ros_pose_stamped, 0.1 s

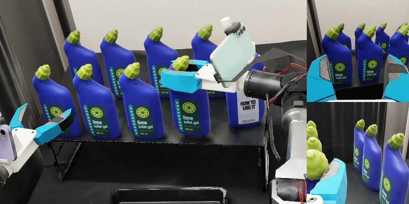R 591 -48 359, 48 87 -3, 87 -48 -5, 33. L 497 230 334, 97 -25 1, -25 -97 -1, 111. Camera -268 -199 883, 80 19 -57, 12 -98 -16
right_pose: {position: {x: 0.5911, y: -0.0478, z: 0.3595}, orientation: {x: -0.627, y: -0.348, z: -0.591, w: 0.370}}
right_gripper: {position: 0.0328}
left_pose: {position: {x: 0.4971, y: 0.2298, z: 0.3339}, orientation: {x: 0.697, y: -0.091, z: 0.706, w: 0.088}}
left_gripper: {position: 0.1106}

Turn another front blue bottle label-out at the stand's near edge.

right_pose: {position: {x: 0.5940, y: -0.0507, z: 0.3452}, orientation: {x: -0.630, y: -0.344, z: -0.589, w: 0.370}}
right_gripper: {position: 0.0000}
left_pose: {position: {x: 0.4970, y: 0.2298, z: 0.3338}, orientation: {x: 0.697, y: -0.091, z: 0.706, w: 0.088}}
left_gripper: {position: 0.1101}
